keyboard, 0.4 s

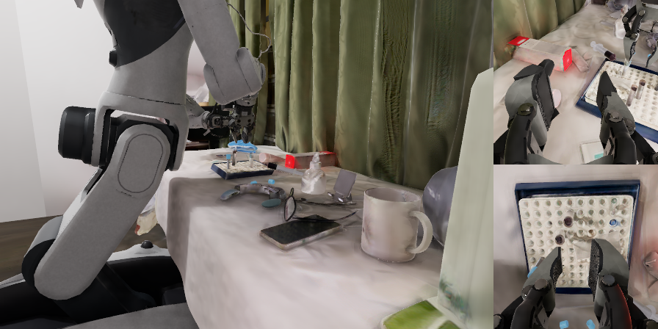R -25 147 1123, -13 92 36, 94 -1 35, 26. L -42 92 1286, 75 0 -66, -66 -2 -75, 38. Camera 259, 0 21 98, 100 0 0

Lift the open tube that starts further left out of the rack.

R> a13 f9 w12 k1 q1 x1
